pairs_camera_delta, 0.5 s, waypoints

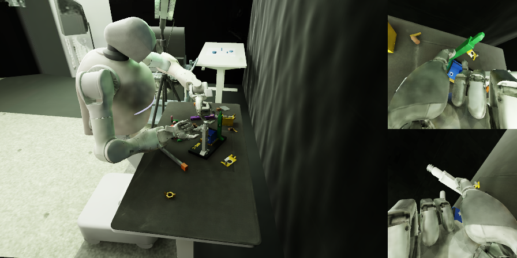R 31 13 1230, 77 -2 -64, -47 66 -58, 42, tips -55 -69 198, -53 -120 197, -28 -80 96, -7 -84 89, 10 -90 78. L 125 -59 1343, 82 54 -20, -54 61 -58, 31, tips -44 74 195, -42 112 194, -26 77 97, -6 79 93, 13 85 83. Camera 816, 0 -85 -53

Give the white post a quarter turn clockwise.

R: position x=-1 y=-31 z=-19 rotation rx=+0.0 ry=+0.1 rz=-0.1 grip=+2 thumb thumb_x=+0 thumb_y=+0 thumb_z=+0 index index_x=+0 index_y=+0 index_z=+0 | L: grip=+3 thumb thumb_x=+0 thumb_y=+0 thumb_z=+0 index index_x=+0 index_y=+0 index_z=+0 little little_x=+0 little_y=+0 little_z=+0
